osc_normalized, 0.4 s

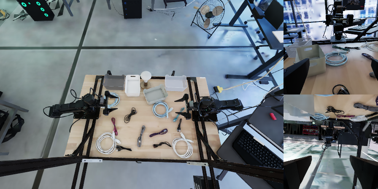R -6 -222 204, 1 99 -16, -100 0 -7, 80. L 20 216 195, 4 -100 -3, -100 -4 -9, 80. Camera -301 17 1027, 43 1 -90, 2 -100 -1

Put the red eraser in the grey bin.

[-0.270, -0.091, 0.052, -0.063, -0.060, 0.344, -1.00, 0.000, 0.000, 0.000, 0.000, 0.000, 0.000, -1.00]
